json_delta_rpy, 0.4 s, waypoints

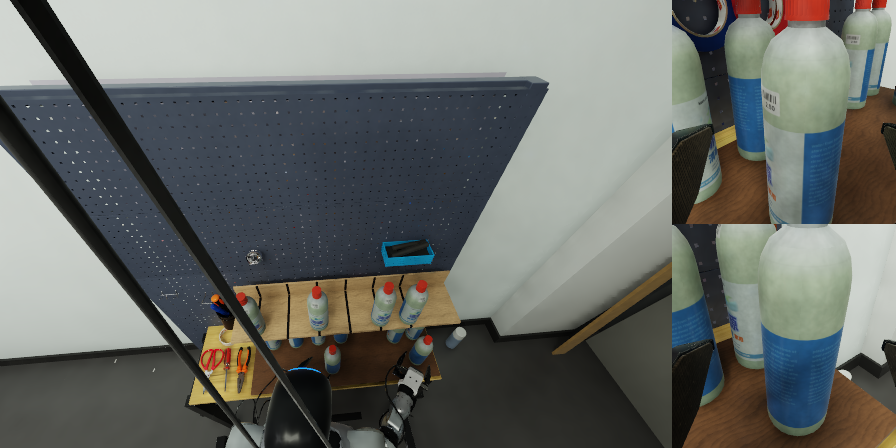R 267 -350 137, 87 -49 -8, -49 -87 0, 82. L 230 -2 138, 77 -63 6, -63 -78 -1, 82. Camera -41 -61 1145, 70 2 -72, 4 -100 1

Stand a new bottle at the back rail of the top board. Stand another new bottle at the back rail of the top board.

{"right": {"position": {"x": 48.5, "y": -31.5, "z": -0.8}, "rotation": {"roll": 0.3, "pitch": 0.2, "yaw": -0.3}}, "left": {"position": {"x": 37.7, "y": -39.3, "z": 0.9}, "rotation": {"roll": -0.5, "pitch": 0.3, "yaw": -0.4}}}
